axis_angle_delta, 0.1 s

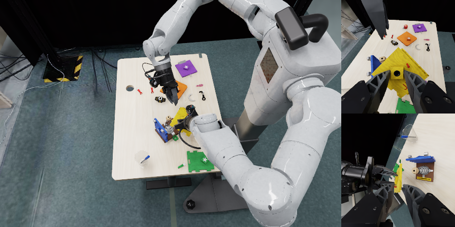R 366 -70 245, -22 64 -73, 40 -63 -67, 23. L 328 -2 187, 21 -59 -78, -97 -24 -8, 30. Camera 428 470 1071, -4 -50 -86, -100 9 0

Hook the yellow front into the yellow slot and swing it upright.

right position: 0.1 0.7 0.3; rotation: -0.09 0.70 -0.71 3.5; gripper: 2.2
left position: 0.8 0.8 0.9; rotation: -0.34 -0.77 -0.54 3.7; gripper: 0.0
